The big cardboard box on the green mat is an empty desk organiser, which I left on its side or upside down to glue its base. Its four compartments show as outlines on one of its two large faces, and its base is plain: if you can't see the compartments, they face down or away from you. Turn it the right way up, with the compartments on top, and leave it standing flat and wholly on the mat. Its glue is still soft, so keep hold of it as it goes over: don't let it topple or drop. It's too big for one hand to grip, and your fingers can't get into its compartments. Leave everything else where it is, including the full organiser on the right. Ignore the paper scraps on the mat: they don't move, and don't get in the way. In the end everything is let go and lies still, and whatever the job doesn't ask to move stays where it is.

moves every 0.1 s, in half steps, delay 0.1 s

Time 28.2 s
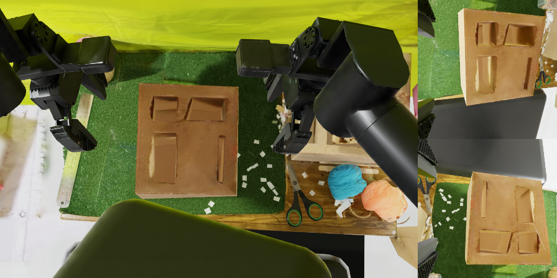C580 R526772300468590469494530595082e582687248 L458774301539586467491468406082e400676256

hold
hold
hold
hold
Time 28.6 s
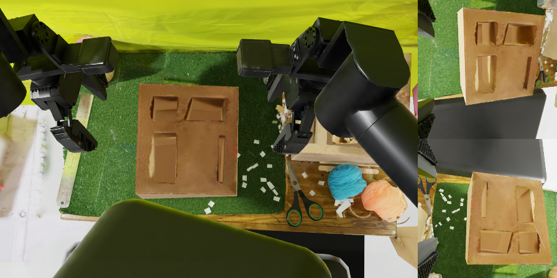C580 R526772300468590469494530595082e582687247 L458774301539586467491468406082e400676255

hold
hold
hold
hold
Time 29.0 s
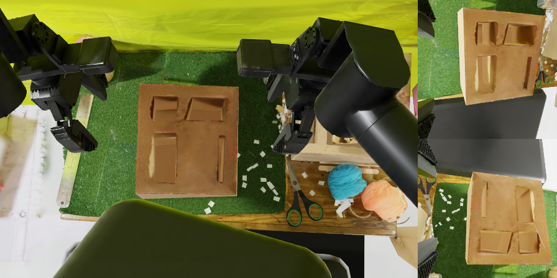C580 R526772300468590469494530595082e582687247 L458774301539586467491468406082e399676255

hold
hold
hold
hold
